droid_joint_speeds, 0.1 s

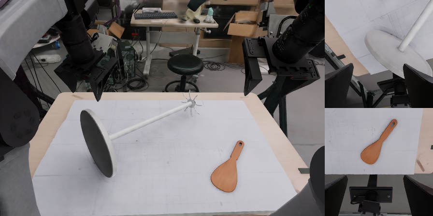R joints -11 85 110 -88 -6 -9, 273 -269 301, 46 2 -89, 0 -100 -2, 87. L joints -10 109 125 -91 1 15, 350 175 239, 23 -5 -97, -42 -91 -5, 79. Camera -91 -6 548, 77 -5 -64, -4 -100 3

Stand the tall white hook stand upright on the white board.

[0.00, 0.00, 0.00, 0.00, 0.00, 0.00, 0.00, -0.55, 0.52, 0.07, 0.01, -0.16, 0.24, 0.21]
